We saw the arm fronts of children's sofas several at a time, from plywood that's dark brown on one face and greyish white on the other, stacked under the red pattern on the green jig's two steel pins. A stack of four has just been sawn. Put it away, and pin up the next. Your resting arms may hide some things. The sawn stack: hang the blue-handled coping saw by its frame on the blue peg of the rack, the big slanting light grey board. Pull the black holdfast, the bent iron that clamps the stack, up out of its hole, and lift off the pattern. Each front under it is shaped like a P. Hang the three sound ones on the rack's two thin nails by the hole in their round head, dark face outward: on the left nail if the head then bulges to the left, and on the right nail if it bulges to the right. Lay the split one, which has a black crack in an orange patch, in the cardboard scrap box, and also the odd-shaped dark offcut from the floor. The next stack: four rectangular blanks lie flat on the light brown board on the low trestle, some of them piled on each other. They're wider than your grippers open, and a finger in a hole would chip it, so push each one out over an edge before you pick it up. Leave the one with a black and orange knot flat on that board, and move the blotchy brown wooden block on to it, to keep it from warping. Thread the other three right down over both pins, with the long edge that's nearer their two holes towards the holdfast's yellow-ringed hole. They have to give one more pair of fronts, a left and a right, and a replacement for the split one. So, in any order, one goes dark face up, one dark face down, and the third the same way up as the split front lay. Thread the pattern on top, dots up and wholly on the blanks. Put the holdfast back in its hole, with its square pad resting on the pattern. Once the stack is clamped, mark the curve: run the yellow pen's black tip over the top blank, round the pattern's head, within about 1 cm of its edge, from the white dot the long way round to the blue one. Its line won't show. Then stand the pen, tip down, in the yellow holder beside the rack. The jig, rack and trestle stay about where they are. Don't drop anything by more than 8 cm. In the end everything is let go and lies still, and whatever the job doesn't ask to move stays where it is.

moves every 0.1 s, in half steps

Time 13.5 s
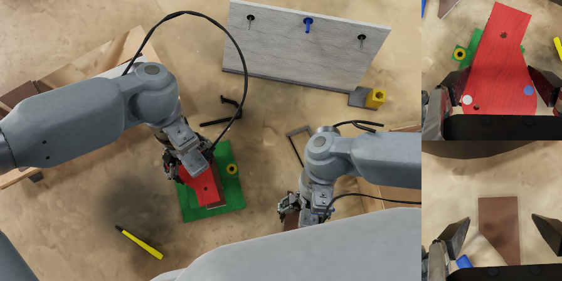C576 R556791264494591458401500514083e627663278 L491747290524592468422499438076e403640271

R503538494499506498500 L396478491503468501490
R502532496 L385520488501466502490
R502528496 L399554489501470502490
R504518495 L402582482499472503490
R502508496 L402592487501470502490e477524435
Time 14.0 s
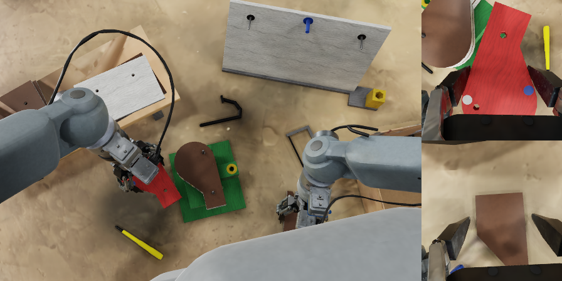C576 R557797263494591458401501516083e625666278 L465756289532592478442500418076e389637252

R501502497500500500460 L412604488499470503490e488534447
R501502497501500502460 L422610489499470503490
R501500497501500502460 L436616493501470502490
R500500496500500500460 L438622492500470504490
R500500496500500500460 L456608491498478504490
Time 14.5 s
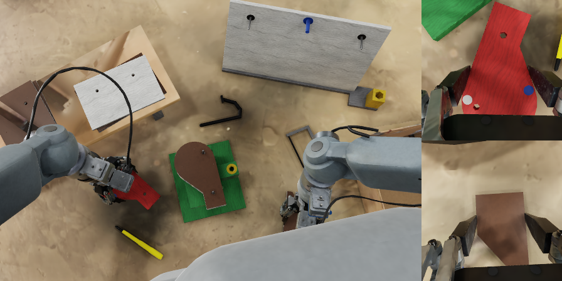C576 R556797263494591458401501516064e625666278 L448784287535593488466501406076e389647244

R501500497500500500460 L470590492498486501490
L482566497501494502490e521542500
L487550494e518534499
L500524500
L500508500
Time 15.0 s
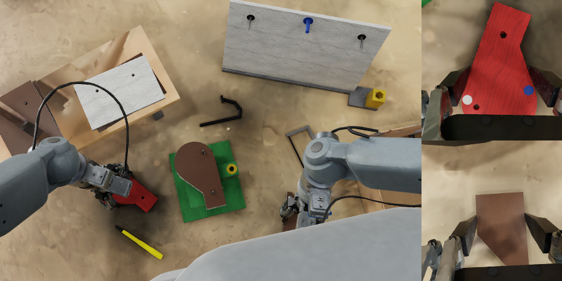C576 R556797263494591458401501516064e625666277 L446796286535593489470500405076e393655245

hold
hold
hold
R501478502 L500502500500500500518
R504454502500502500490 L500502500500500500518
R519420510500520500490 L500502500500500500516
